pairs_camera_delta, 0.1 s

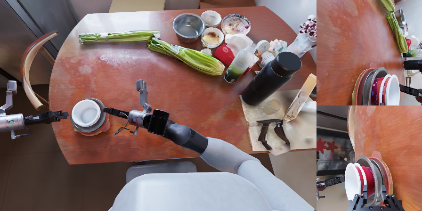R -204 25 779, -81 -14 58, 53 28 80, 27. L -390 42 773, 79 -12 60, 53 -35 -77, 27. Camera 822, 0 -37 -93

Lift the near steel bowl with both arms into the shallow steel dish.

R: position x=+26 y=-14 z=-24 rotation rx=+0.5 ry=+0.0 rz=+0.0 grip=+29 | L: position x=-26 y=-12 z=-28 rotation rx=+0.5 ry=-0.2 rz=-0.5 grip=+29
